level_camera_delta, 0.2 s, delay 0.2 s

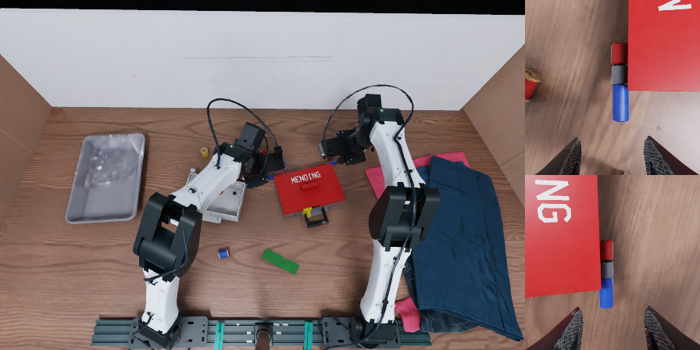R 245 766 451, -28 95 16, -23 -22 95, 36. L 11 786 397, 35 90 27, 25 19 -95, 37. Camera 876, 1 89 45, 100 -1 0

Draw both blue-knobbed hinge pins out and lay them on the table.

R509519507499497499501 L500500500500500500499
